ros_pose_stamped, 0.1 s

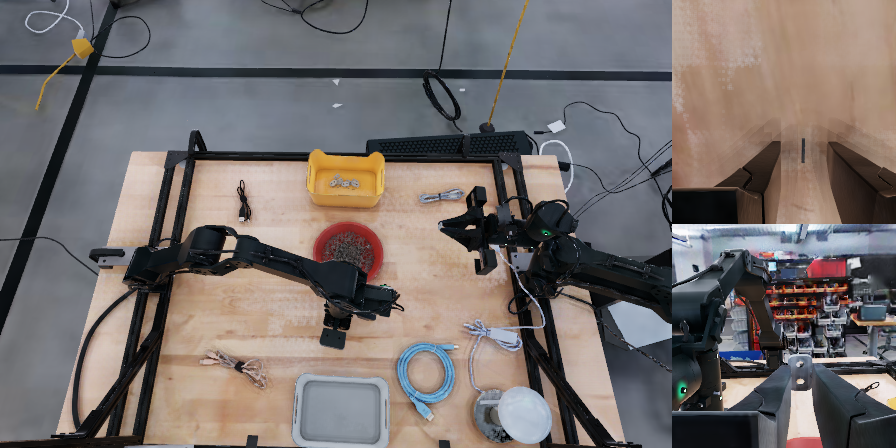R 51 -203 237, 1 99 14, 100 -1 -1, 8. L -77 6 13, -1 0 -100, -98 19 1, 19. Camera -311 7 1015, 43 1 -91, 2 -100 0
right_pose: {position: {x: 0.0508, y: -0.2029, z: 0.2372}, orientation: {x: -0.469, y: -0.460, z: -0.535, w: 0.532}}
right_gripper: {position: 0.0083}
left_pose: {position: {x: -0.0772, y: 0.0058, z: 0.0132}, orientation: {x: 0.636, y: -0.772, z: -0.001, w: 0.003}}
left_gripper: {position: 0.0187}

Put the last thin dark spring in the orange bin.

right_pose: {position: {x: 0.0507, y: -0.2029, z: 0.2374}, orientation: {x: -0.468, y: -0.460, z: -0.535, w: 0.532}}
right_gripper: {position: 0.0000}
left_pose: {position: {x: -0.0776, y: 0.0060, z: 0.0081}, orientation: {x: 0.636, y: -0.771, z: -0.002, w: 0.002}}
left_gripper: {position: 0.0153}
